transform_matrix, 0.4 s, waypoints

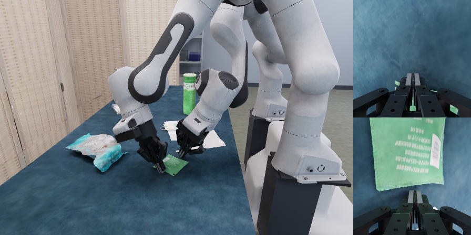R 387 250 21, 43 -17 -89, 80 -39 46, 1. L 446 362 30, -42 16 -89, 80 -39 -45, 1. Camera 296 1005 469, 14 -92 -38, -99 -15 0
right matrix: 0.425 0.799 0.425 0.387 0.905 -0.389 -0.174 0.250 0.026 0.459 -0.888 0.021; gripper: 0.001
left matrix: 0.421 0.802 -0.424 0.446 0.907 -0.389 0.163 0.362 -0.034 -0.453 -0.891 0.030; gripper: 0.001

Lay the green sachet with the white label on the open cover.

right matrix: 0.424 0.801 0.424 0.389 0.905 -0.391 -0.167 0.251 0.032 0.454 -0.890 0.020; gripper: 0.000
left matrix: 0.414 0.806 -0.424 0.450 0.910 -0.380 0.166 0.361 -0.027 -0.454 -0.890 0.021; gripper: 0.000
